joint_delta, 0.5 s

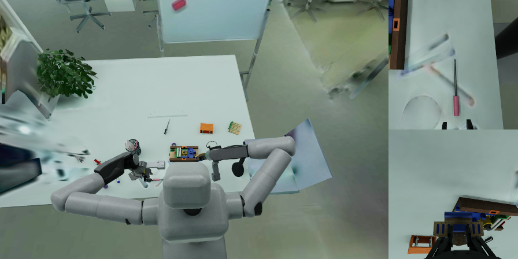R joints 105 44 -130 -123 -38 -8 44, 366 -86 108, 36 22 -91, -25 96 14, 19. L joints -102 78 133 -121 -23 29 -47, 279 242 64, 0 -24 -97, -100 2 0, 35. Camera -170 4 1345, 51 -3 -86, -6 -100 0

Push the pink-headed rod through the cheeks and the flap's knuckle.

R467555483531167448286481 L564502445505515501497499
